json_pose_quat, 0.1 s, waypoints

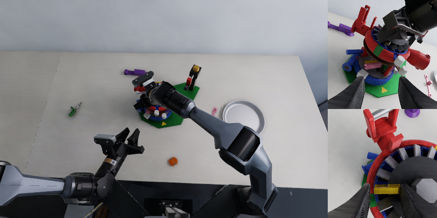R 355 103 171, 40 29 -87, 58 -81 0, 35. L 199 155 189, 90 -30 -32, -16 -91 39, 38. Camera -17 24 871, 42 2 -91, 5 -100 0
{"right": {"position": [0.355, 0.103, 0.171], "rotation": [0.080, -0.920, -0.297, -0.242], "gripper": 0.035}, "left": {"position": [0.199, 0.155, 0.189], "rotation": [0.214, 0.812, 0.041, 0.542], "gripper": 0.038}}

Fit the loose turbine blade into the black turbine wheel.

{"right": {"position": [0.349, 0.099, 0.189], "rotation": [0.083, -0.916, -0.300, -0.252], "gripper": 0.036}, "left": {"position": [0.200, 0.155, 0.188], "rotation": [0.211, 0.813, 0.039, 0.542]}}
